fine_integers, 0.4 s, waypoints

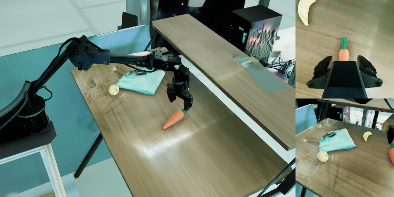R 451 -166 75, 15 3 -99, 35 -94 2, 56. Camera 60 -797 692, 31 71 -63, 92 -40 0
45132,-16574,7454,-30788,-5654,-2354,5600

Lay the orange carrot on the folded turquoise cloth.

45104,-16405,1907,-30752,-5655,-2293,5600
